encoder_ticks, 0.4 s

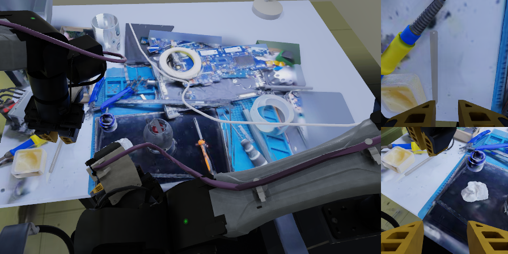R joints 91 125 92 -20 48 43, 118 53 104, 74 40 -54, 50 -87 2, 34. L joints -51 129 107 -78 -2 -42, 251 166 57, -9 16 -98, -17 -98 -14, 15. Camera -77 -12 572, 52 -16 -84, -17 -98 9
3079,3476,3097,1819,2589,2543,34,1469,3519,3266,1158,2031,1575,15

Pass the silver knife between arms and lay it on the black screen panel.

3079,3476,3097,1818,2589,2543,34,1484,3528,3212,1216,2006,1618,16
